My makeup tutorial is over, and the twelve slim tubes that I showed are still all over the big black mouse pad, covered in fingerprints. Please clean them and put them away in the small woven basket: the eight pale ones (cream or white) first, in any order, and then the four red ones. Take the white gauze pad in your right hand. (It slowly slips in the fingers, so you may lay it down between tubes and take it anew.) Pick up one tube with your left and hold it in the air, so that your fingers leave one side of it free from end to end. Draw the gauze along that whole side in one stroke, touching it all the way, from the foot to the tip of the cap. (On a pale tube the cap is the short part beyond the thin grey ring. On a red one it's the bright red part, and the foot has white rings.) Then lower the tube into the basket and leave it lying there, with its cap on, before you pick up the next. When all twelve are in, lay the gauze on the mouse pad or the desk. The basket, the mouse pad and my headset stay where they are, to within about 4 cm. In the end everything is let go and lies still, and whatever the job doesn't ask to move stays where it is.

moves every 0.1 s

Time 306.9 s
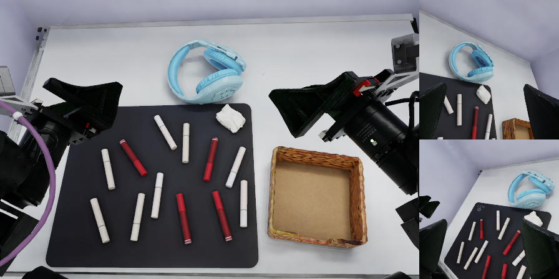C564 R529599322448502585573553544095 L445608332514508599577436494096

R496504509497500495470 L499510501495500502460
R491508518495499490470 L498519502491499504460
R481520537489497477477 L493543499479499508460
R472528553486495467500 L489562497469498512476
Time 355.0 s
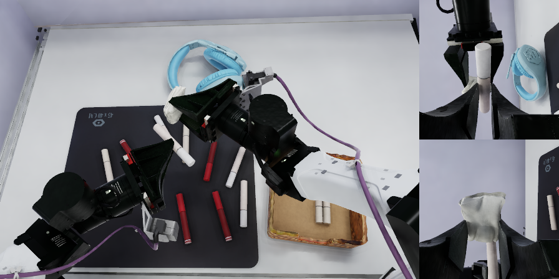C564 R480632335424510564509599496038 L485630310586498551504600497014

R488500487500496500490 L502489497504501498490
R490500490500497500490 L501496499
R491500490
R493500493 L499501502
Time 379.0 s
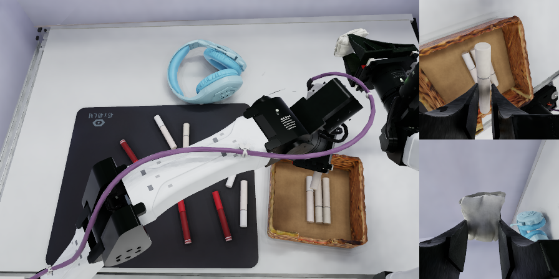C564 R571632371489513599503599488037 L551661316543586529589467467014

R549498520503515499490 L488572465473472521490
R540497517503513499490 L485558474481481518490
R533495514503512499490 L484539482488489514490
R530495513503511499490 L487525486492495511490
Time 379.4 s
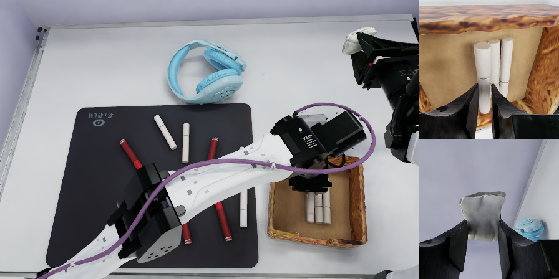C564 R575633372492513599503599488037 L548679311524595521597477490014

R529495513503511499490 L491513487494498507490
R529495513502511499490 L492508487495500506490
R526497510502510499490 L491508486495500506490
R520498506501509499490 L491507486496501506490
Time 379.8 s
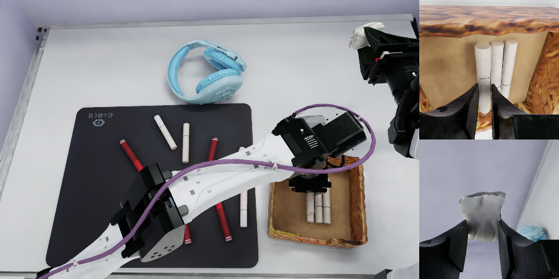C564 R579632374496511599503599490037 L548680311523595520597478492014

R513500503500506499490 L492507487496501506490
R506501502500504499490 L492507487496501505490
R503501501 L492507489496501505490
L493506490496501504490
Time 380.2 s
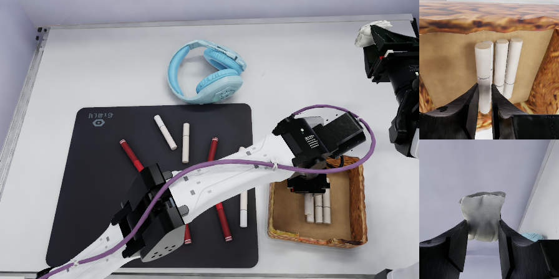C564 R582632375501510599503599490037 L546680310520596519598481493014

L495506492497501503490
L498504494
R498501500 L500502497
hold
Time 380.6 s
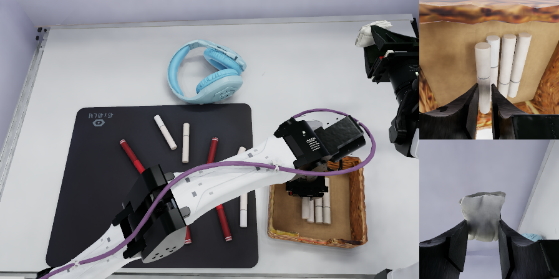C564 R582632375502510599503599490037 L545682308518597518598483492014

hold
hold
hold
hold
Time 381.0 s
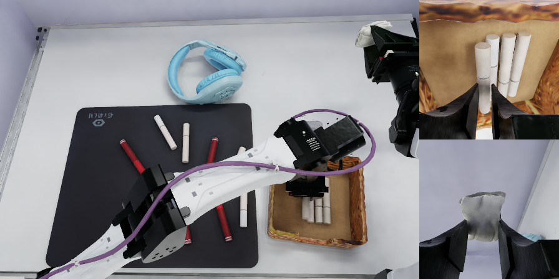C564 R582632375502510599503599490037 L545682308518597517598483492014

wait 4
L501501500500500500521
R499499499 L501500500500500500521
R499499499 L502490501501500498519
L503480502502500496500
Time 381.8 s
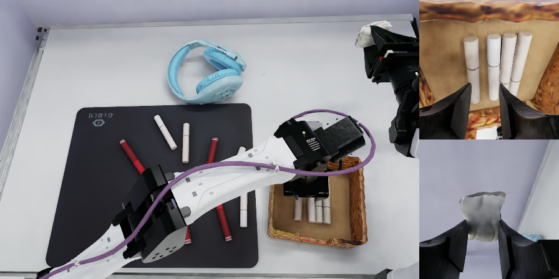C564 R582632375502510599503599490037 L545682308518597517598483492033

L502455503504500492500
L501430504507500488500
L485415504506499489500
L468405504505498492500
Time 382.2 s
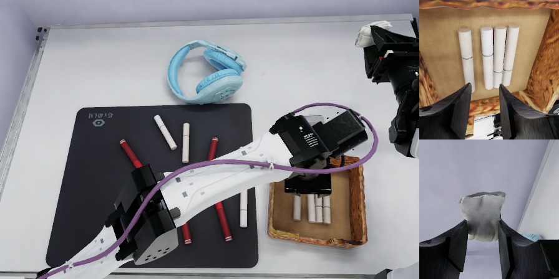C564 R582632375502510599503599490037 L545672308523595519597478492033

L441426503500497502500
L418456504494496513500
L411504501490496520500
L415536497487498523500
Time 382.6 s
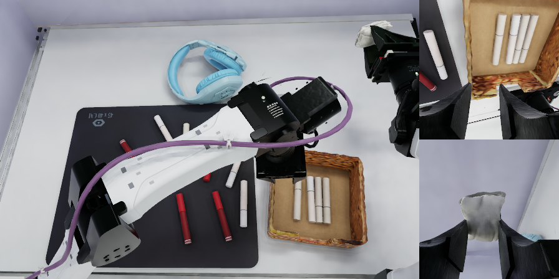C564 R582632375502510599503599490037 L525662310514598516599486499033

L436554492490500517500
L459553492494502509500
L481534497
L497515504504502494500
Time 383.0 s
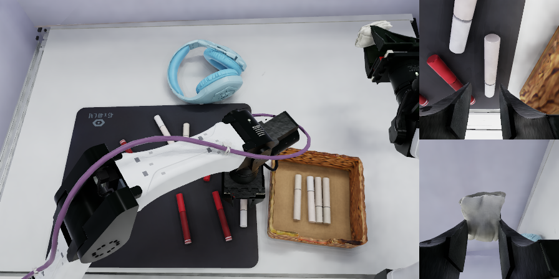C564 R582632375502510599503599490037 L507684304494600503600506500033

L506495510506502491500
L507484512506501492500
L505480510505501493500
L501480508504501495500
